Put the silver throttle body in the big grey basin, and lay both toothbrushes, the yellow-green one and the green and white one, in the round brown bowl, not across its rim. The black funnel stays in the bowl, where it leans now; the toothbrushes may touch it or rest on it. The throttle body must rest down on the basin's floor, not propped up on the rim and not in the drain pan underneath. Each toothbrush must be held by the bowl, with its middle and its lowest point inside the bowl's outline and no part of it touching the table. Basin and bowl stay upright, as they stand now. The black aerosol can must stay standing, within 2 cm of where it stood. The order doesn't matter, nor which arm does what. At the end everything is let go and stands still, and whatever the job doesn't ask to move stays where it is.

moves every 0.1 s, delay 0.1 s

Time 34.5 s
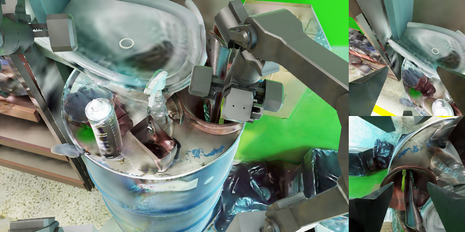C555 R531632357492598516402489518059 L433594370491566575599500512087

hold
hold
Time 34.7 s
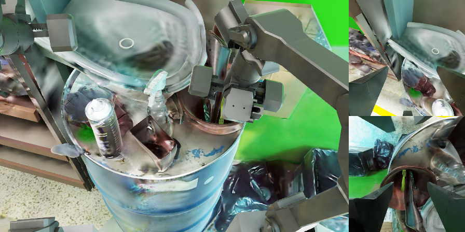C555 R531632357492598516402489518059 L433594370491566575599500512087

hold
hold
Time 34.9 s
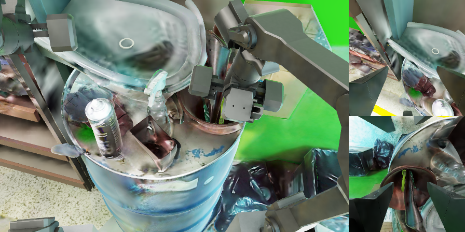C555 R531632357492598517402489518059 L433594370491566575599500512087

done
